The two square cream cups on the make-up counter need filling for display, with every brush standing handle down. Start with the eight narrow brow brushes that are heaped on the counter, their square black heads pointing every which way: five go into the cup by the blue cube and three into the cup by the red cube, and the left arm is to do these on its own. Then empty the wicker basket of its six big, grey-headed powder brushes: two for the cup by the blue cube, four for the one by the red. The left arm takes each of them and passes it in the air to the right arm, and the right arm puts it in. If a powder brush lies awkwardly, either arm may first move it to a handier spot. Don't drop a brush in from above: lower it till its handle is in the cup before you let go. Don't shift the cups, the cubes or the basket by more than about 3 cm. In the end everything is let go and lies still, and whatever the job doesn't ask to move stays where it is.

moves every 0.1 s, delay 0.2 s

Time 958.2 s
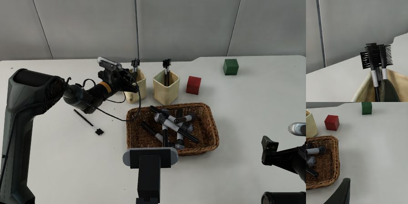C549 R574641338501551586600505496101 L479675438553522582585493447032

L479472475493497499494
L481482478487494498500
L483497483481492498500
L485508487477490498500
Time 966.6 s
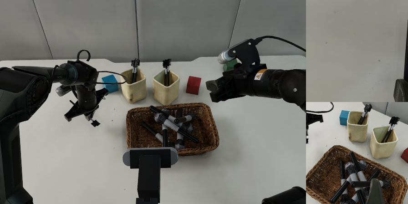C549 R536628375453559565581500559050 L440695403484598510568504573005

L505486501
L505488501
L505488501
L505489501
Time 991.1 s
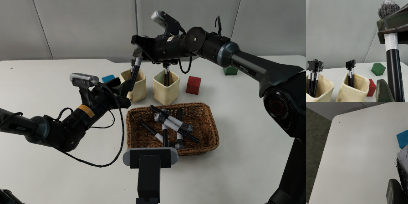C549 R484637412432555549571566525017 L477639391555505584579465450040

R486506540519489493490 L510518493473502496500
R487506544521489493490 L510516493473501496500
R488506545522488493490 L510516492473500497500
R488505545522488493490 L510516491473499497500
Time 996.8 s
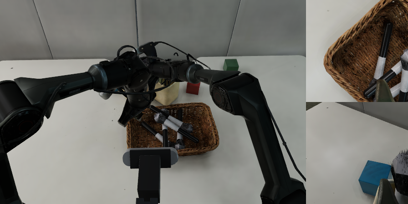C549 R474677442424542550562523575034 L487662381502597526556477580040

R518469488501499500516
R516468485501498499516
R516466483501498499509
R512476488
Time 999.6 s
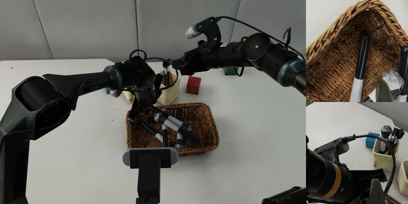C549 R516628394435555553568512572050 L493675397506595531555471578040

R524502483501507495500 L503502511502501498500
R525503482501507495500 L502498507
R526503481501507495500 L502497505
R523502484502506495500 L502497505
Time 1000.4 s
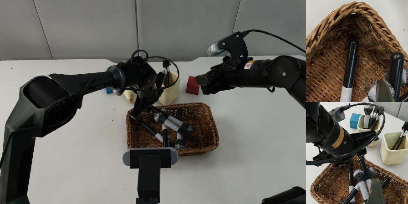C549 R530628379447560560577505563050 L495677402508594533555468577040

R509501496502503498500
R508500497502503498500
R507501497502502498500
R507501497501502498500
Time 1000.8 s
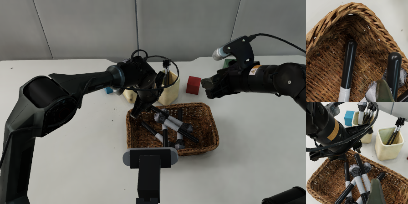C549 R534628377451560563580503560050 L495677402509594533555468577040

R506501497
R504501499
R502501501
R501500503
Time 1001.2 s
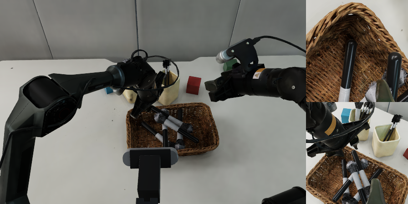C549 R536628375452561563581502559050 L495677402509594533555468577040

R501500504
R501500504
R501500504
R501500504
R501500503
R500500503
R500500503
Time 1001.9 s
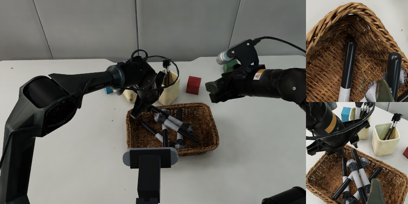C549 R536629375453561563581501559050 L495677402509594533555468577040

R500500502
hold
hold
hold
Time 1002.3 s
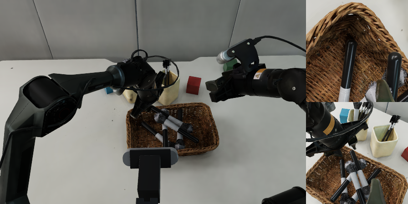C549 R536628375453560564581500559050 L495677402509594533555468577040

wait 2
L502510504501500501500
L503520509
L505529513
L504534515
L503529514
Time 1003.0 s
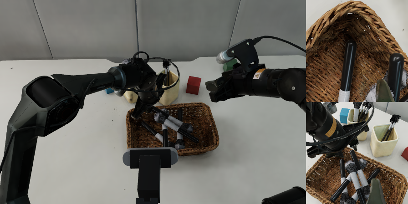C549 R536629375453561564581501559050 L496680403509594533556468576040

L502523512
L502512508
L501505506
L501501504
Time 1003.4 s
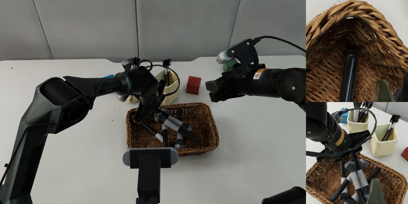C549 R536629375453561564581501559050 L496690407508594533556468577040

L500500503
L500501502
L500501502
L500501502501499500461
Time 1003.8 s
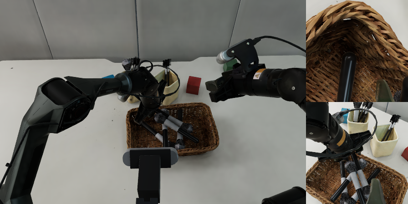C549 R536629375453561564581501559050 L497690407509594533556468577040

L500501502501499500461
L500500501501499500476
L499500500500500500485
L499500500500500500485
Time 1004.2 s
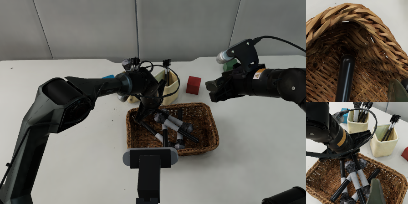C549 R536629375453561564581501559050 L496691408508594534555467577017

L499500499500500500485
L500495499
L500490499
L499481499
L499472499
L499462499
L499457498
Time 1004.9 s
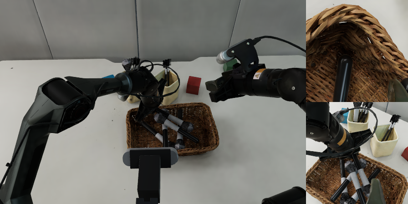C549 R536629375453561564581501559050 L496689409508593535555466577017

L499468497
L499481496
L500491496
L500494497
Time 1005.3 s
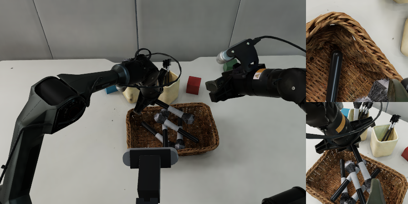C549 R536629375453561564581501559050 L496679409508593535554466577017

L500494497
L500494497
L501494498
L501495499
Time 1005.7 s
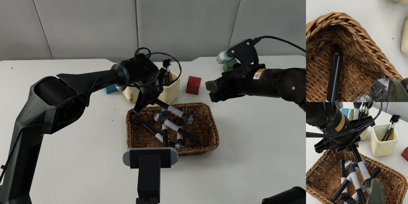C549 R536629375453561564581501559050 L496679409508593535555467577017

L501497499
hold
hold
hold
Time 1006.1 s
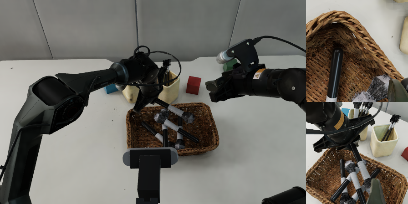C549 R536629375453561564581501559050 L496677408508593535554467577017

hold
L502498500498499498490
L503495501497498495490
L504490502495496489490
L505487504494494485490
L505482507493493482490
L508479509493492480490
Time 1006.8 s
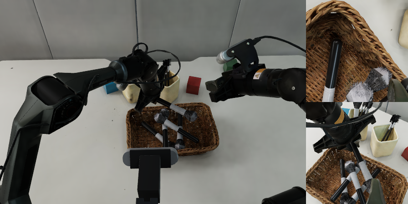C549 R536629375453561564581501559050 L497676407513594531551467580017

R499500504503503502500 L509478509492492478490
R498500507505505505500 L509478509492492478490
R496500512508508509500 L509478509492492478490
R494498516511509512500 L509477509493491478490
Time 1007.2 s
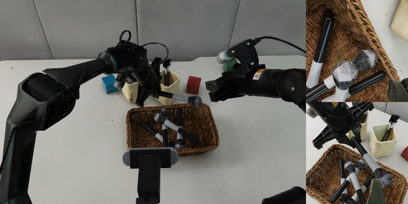C549 R536629376454560565582501557050 L499670409530592523536466587017

R493496519513510516500 L509476509493491478490
R493494521515510518500 L509476509493491478490
R492495523514510520500 L509478509492491478490
R491496524513509521500 L508479509492491479490
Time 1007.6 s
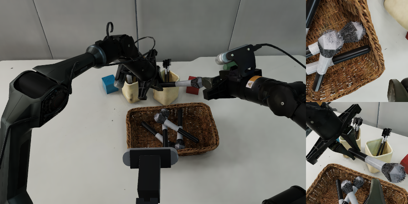C549 R534631381454547576587507549050 L502664410549585518520469593017

R491496524512508523500 L507479509491491479490
R491496524513507524500 L506479509491491479490
R489495522513504524500 L506480508491491479490
R489495522513503523500 L506482507491491480490
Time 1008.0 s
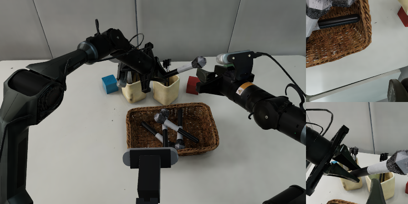C549 R532631390456526586589521540050 L505657412566574516505475597017

R490494522512501524500 L504485507493492483490
R490494523511499524500 L503488507494493486490
R488494525510498523500 L500493506497495492490
R488494527509497521500 L499497505498496496490
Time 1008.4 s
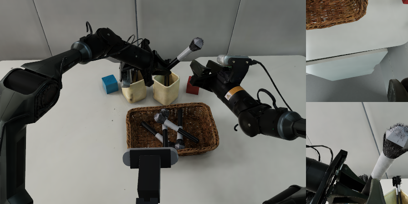C549 R528632398456505590584538539050 L508651413578560515493484598017

R487490528507498514500 L497500505499497499490
R488486526506499508500 L497502504
R490486522504500503500 L497502504
R492489518503500501500 L497502504
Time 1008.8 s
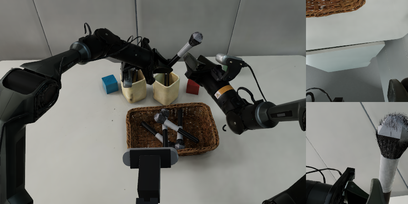C549 R523632407455490589573552543050 L509650413581557516491486599017

R494491513 L497501504
R495494511 L498501502
R496495510
R496496510
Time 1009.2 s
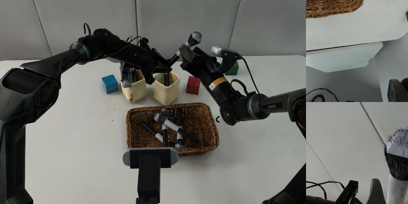C549 R520630413455487588572553545050 L508650414581557517489486598017

R495496510
R495496510
R496496508
R497496506
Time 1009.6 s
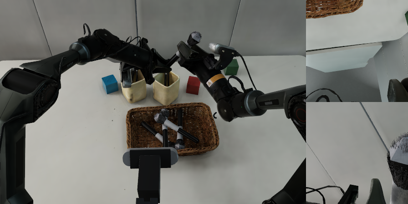C549 R519629415455487588572553545050 L508650414581557517489487598017

R498497503
R499497502
R499497502
R499497502
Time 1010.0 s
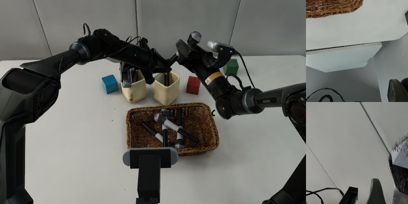C549 R518629417455487588572553545050 L508650414581557517488487598017

R499497501
R500498501501500500460
R500499500501500500460
R500499500501500500464
R502500501500501500483
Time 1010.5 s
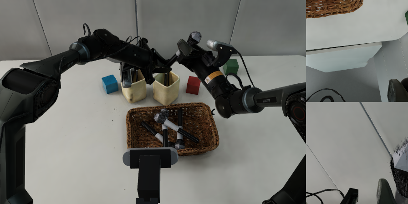C549 R518629417454487588572552545027 L508650415581557517488487598017

R502500501500501500483
R502500501500501500483
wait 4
L500499501500500500525
L499499500500500500525
L499499500500500500519
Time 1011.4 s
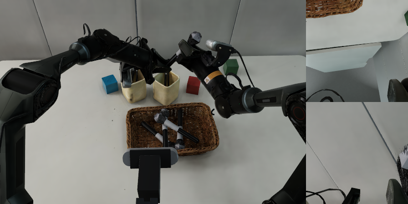C549 R518628417454487588572552546018 L508650415581557517488487598019

hold
R498500499 L490494498
L481488496
L471484491503503502500
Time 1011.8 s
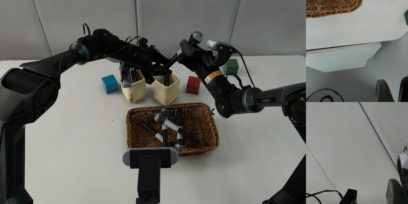C549 R518629417455487589573552545018 L508650415581556518488487598040

L466484486505506504500
L475494484510511508500
L485504484513514510500
L494512486516517512500
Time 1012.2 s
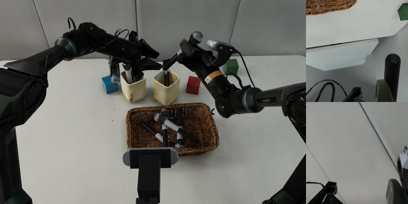C549 R518629417455487589573552545018 L499643414581556519489482598040

L497515485516518512500
L499515485516519512500
L500515484516519512500
L501514484516519512500
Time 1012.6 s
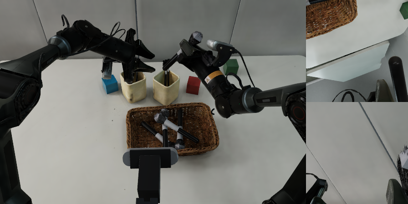C549 R518629417455487589573552545018 L496643411577561517507465593040

L501514484517520512500
L501514484516520512500
L500514484516520512500
L500514484516520511500
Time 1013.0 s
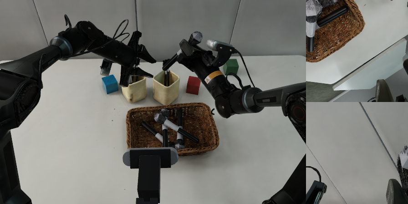C549 R518629417455487588573552545018 L496646408573566515528450582040

L500514485516521511500
L500513485516521511500
L500513485515521511500
L500513485515521511500
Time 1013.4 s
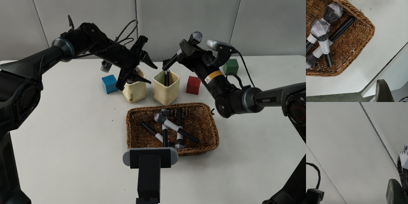C549 R518629417455487588573552545018 L496648405569571513548441565040

L499513485515522510500
L499514485515522510500
L499513485515522510500
L499513485515522510500
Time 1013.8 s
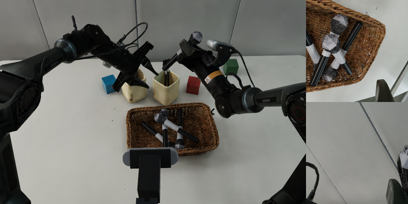C549 R518629417455487588573552545018 L496650402564576512566437542040

L499513485514522510500
L499513485514522510500
L499513485514523510500
L499513485514523510500
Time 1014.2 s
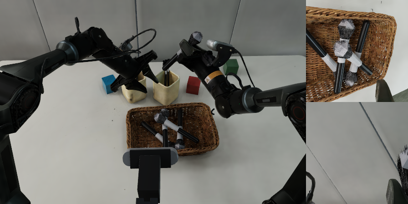C549 R518629417455487588573552545018 L496652399560579511578439516040

L499513486514523510500
L499513486514523510500
L499512487514523509500
L499512488513522509500
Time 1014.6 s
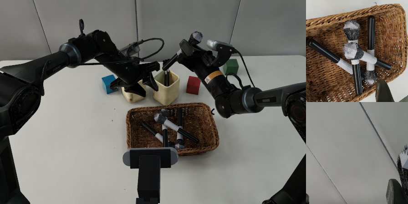C549 R518629417455487588573552545018 L496655395555583510583446488040

L499511489512521508500
L499510491510516507500
L499509491510516506500
L499509491510517506500
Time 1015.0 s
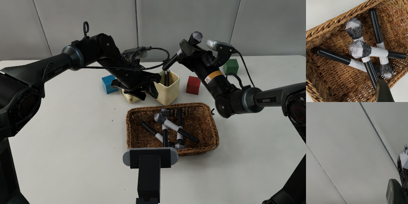C549 R518629417455487588573552545018 L496657392551585509581455463040

L499508493509515506500
L500507495506510504500
L500506497504505503500
L500505498502503502500
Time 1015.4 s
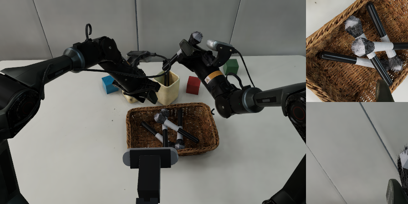C549 R518629417455487588573552545018 L496658390549587509576463447040

L500504499
L500504498
L500504498
L501503499
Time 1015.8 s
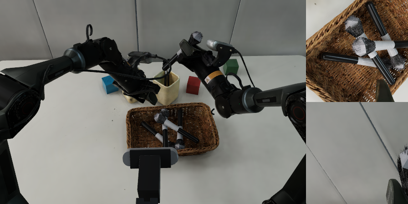C549 R518629417455487588573552545018 L496659389548587509575464445040

L501502499
hold
hold
hold
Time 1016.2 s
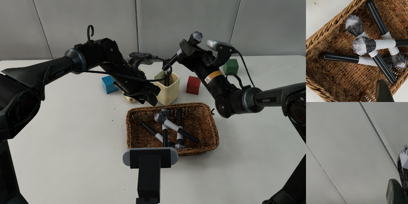C549 R518629417455487588573552545018 L496659389547588509575466444040

hold
L499503497504507502500
L499506494508514504500
L499507492511519506500
L499506492512521506500
L499505492512521506500
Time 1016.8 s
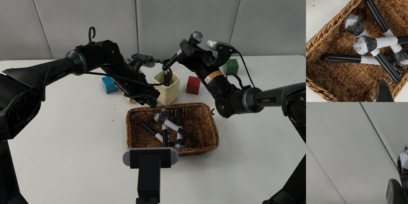C549 R518629417455487588573552545018 L496661388546589509570470436040

L499504492512522506500
L499504492512522506500
L499505492512522506500
L498505492512522506500
